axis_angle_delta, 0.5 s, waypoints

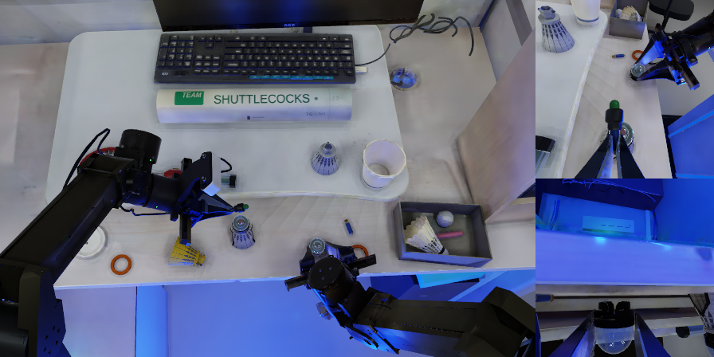R 287 -99 26, 76 17 -63, -22 98 0, 32. L 338 69 115, -6 -85 -53, -99 -4 16, 7. Camera 14 5 909, 43 -2 -90, -5 -100 -1

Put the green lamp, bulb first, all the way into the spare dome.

right position: 2.0 4.2 5.7; rotation: 0.68 0.68 -0.28 34.6; gripper: 0.0
left position: 0.0 0.1 -0.1; rotation: -0.36 -0.69 0.63 0.2; gripper: 0.0
